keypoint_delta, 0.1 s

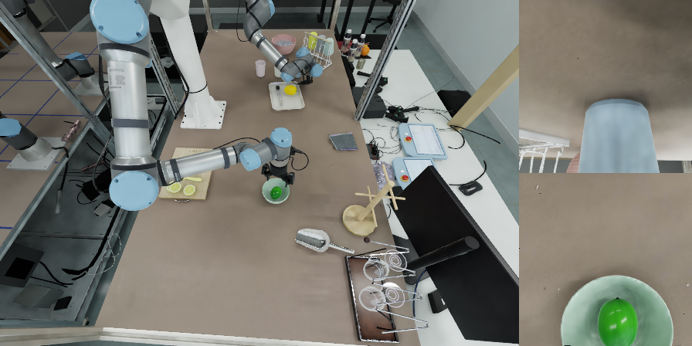R 61 890 548, 0 100 0, 91 0 -40, 88. L 263 939 1581, -25 43 87, -96 0 -28, 88. Camera 1009, -2 83 56, 100 3 0

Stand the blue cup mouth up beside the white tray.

R500500500500500500500500501 L497455509512542476503542474
